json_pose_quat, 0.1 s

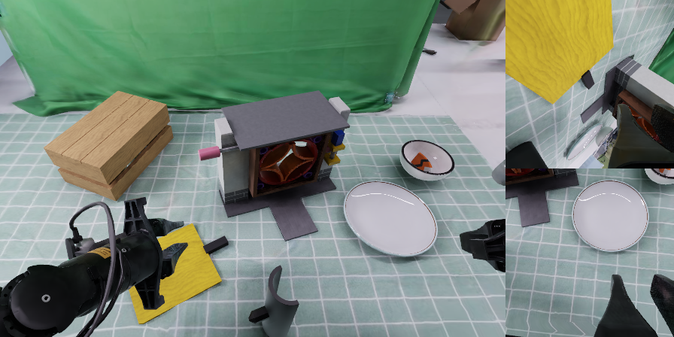R 210 -272 186, 53 7 -85, 12 -99 0, 31. L 251 137 108, 70 -36 -61, 70 19 69, 26. Camera 12 29 517, 69 -2 -73, 1 -100 3
{"right": {"position": [0.210, -0.272, 0.186], "rotation": [0.019, -0.959, -0.058, -0.276], "gripper": 0.031}, "left": {"position": [0.251, 0.137, 0.108], "rotation": [0.421, 0.623, 0.646, 0.128], "gripper": 0.026}}

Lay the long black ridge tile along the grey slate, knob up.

{"right": {"position": [0.210, -0.272, 0.185], "gripper": 0.032}, "left": {"position": [0.205, 0.124, 0.082], "rotation": [0.361, 0.590, 0.721, -0.042], "gripper": 0.031}}
